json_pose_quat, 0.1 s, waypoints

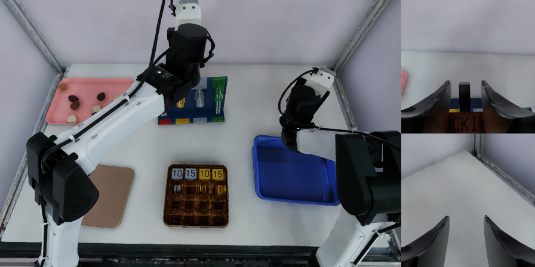R 518 -370 139, 80 -59 -11, -60 -80 0, 37. L 551 19 291, 98 6 -21, 6 -100 0, 36. Camera 27 -23 737, 49 1 -87, 1 -100 0
{"right": {"position": [0.518, -0.370, 0.139], "rotation": [0.207, 0.708, -0.236, 0.632], "gripper": 0.037}, "left": {"position": [0.551, 0.019, 0.291], "rotation": [0.017, -0.778, -0.023, -0.627], "gripper": 0.036}}

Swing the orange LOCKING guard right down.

{"right": {"position": [0.519, -0.370, 0.140], "rotation": [0.205, 0.709, -0.233, 0.634]}, "left": {"position": [0.552, 0.020, 0.292], "rotation": [0.019, -0.777, -0.026, -0.629], "gripper": 0.030}}
